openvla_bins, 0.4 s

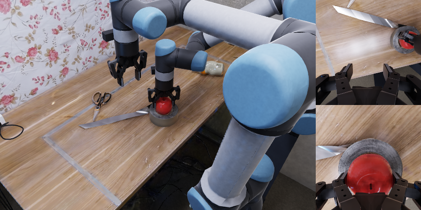R 25 1 1144, -1 75 66, 99 -9 12, 68. L -98 -90 896, -1 76 65, 82 -37 44, 56. Camera 824, 1 -75 -66

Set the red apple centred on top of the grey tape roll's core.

128 130 130 128 128 128 83 128 128 128 128 128 128 169
